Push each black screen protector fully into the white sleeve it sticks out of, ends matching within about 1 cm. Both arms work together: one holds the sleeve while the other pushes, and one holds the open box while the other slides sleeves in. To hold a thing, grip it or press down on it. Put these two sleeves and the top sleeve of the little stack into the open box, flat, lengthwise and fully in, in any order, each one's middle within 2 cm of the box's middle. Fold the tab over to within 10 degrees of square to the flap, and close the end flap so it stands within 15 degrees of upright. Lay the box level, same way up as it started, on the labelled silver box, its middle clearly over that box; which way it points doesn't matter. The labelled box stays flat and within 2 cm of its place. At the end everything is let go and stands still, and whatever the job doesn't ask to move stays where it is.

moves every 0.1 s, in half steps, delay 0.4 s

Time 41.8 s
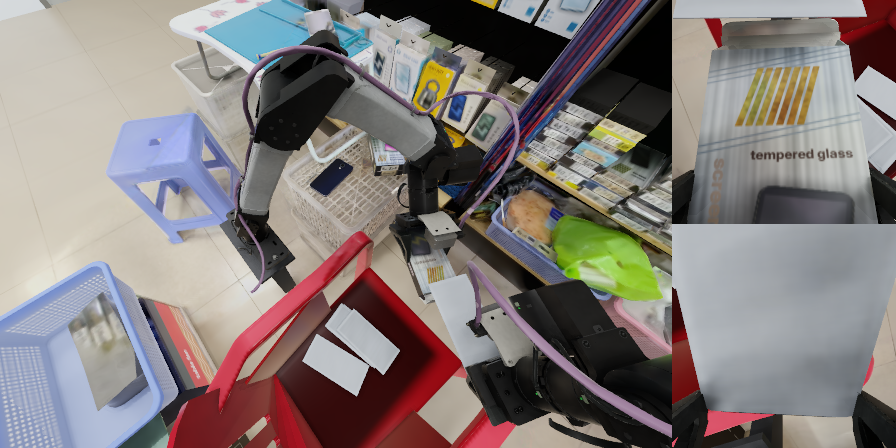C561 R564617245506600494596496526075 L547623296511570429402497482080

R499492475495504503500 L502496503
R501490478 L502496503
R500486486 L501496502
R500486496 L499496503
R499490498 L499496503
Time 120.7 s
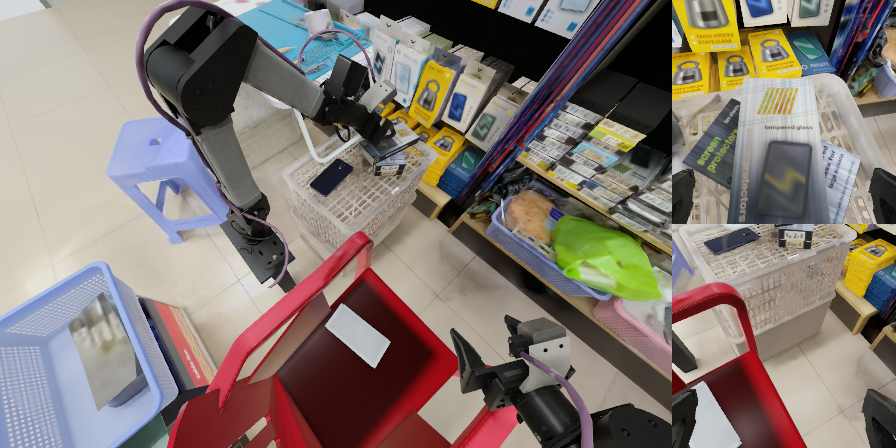C561 R558606265486555582598499517088 L535614392572559537550494413089

L507468515514500492500
L507470515512500493500
L505476511507500493500
L503484508504500495500
L502492503
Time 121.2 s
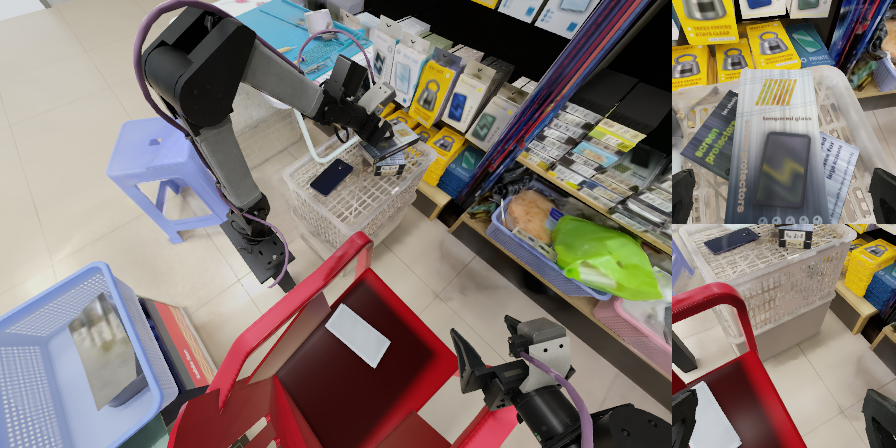C561 R558606265486555582598499517088 L534615391571560537549495413089

L503496501
hold
hold
hold
hold
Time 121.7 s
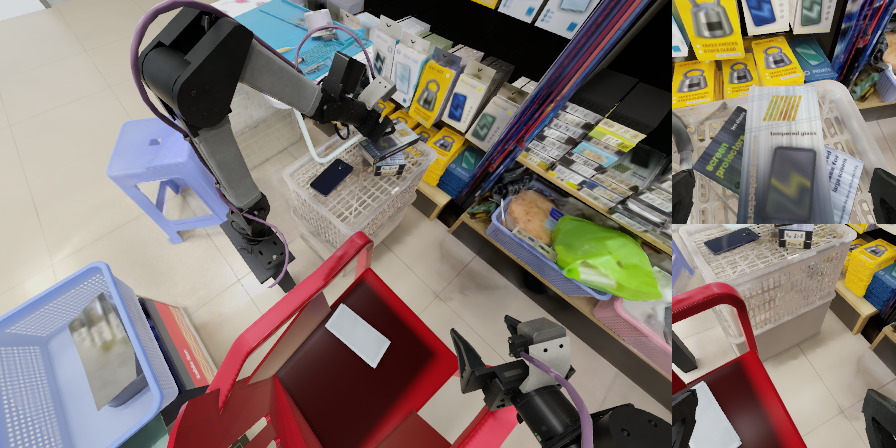C561 R558606265486555582598499517088 L535612393573556539549497413089

hold
hold
hold
hold
hold
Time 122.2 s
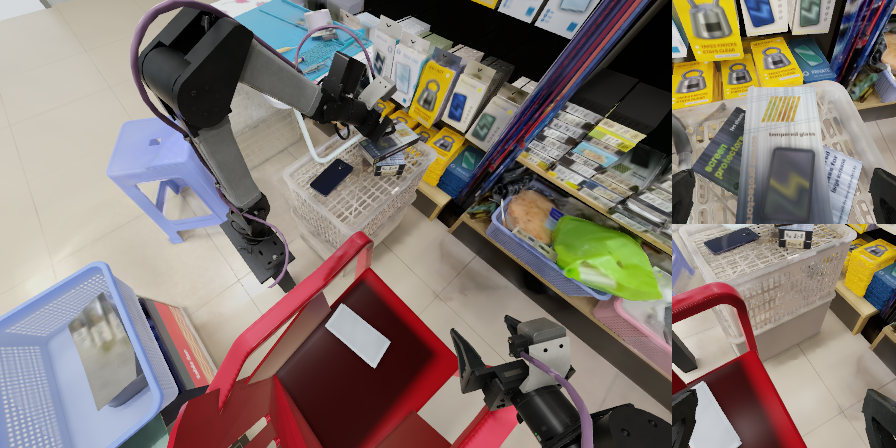C561 R558606265486555582598499517088 L535612393573556539549496413089

hold
hold
hold
hold
hold
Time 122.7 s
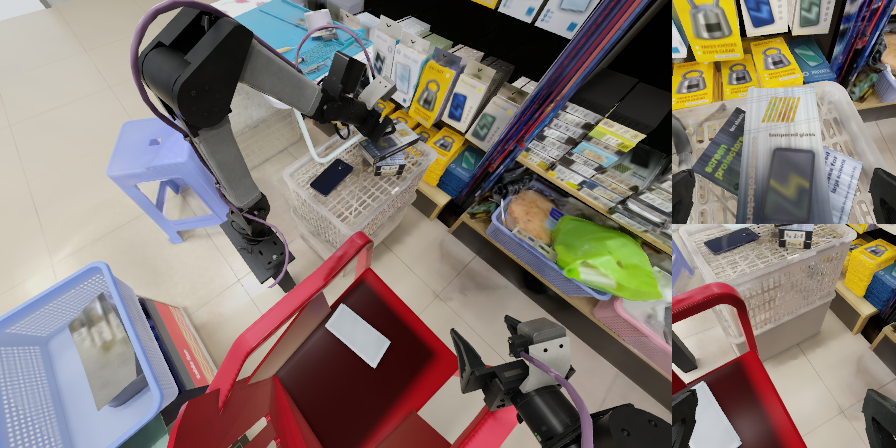C561 R558606265486555582598499517088 L535612393573556539549496413089

done
